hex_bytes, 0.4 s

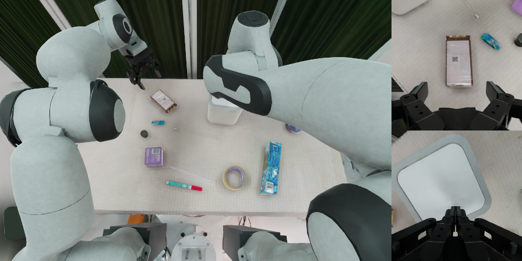R 128 664 413, 0 100 0, 82 0 -57, 1. L -193 765 549, 34 88 -34, -71 0 -71, 85. Camera 865, 0 92 38, 100 0 0

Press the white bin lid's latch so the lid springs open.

7F17D285B800800800FFF8018097FF800800800000
